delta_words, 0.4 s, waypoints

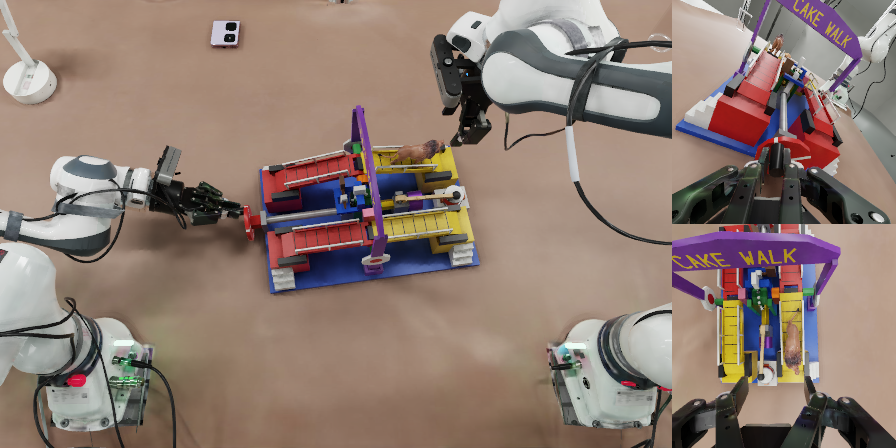R 216 761 485, -18 98 -6, -14 4 99, 66. L -234 947 389, 93 35 -9, 11 -51 -86, 17. Camera 1027, -1 94 35, 100 1 0

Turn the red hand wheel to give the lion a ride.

R tipaway 0 close 1 L right 5 up 5 near 44 tipnear 1 ccw 1 close 17
